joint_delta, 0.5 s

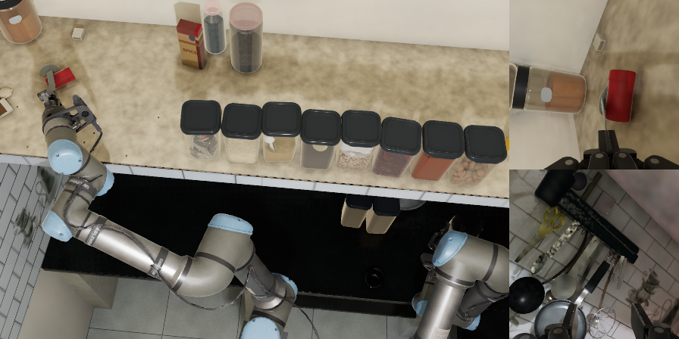R joints 85 -38 135 -288 -92 -36, 538 -236 451, 97 -13 23, -24 -80 56, 50. L joints -6 -112 -45 -52 48 98, 389 1015 960, 74 55 -37, -15 -40 -90, 2. Camera -325 240 2228, 45 12 -89, 27 -96 0

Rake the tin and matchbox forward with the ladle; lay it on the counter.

R500500500500500500501 L507507490498487510498
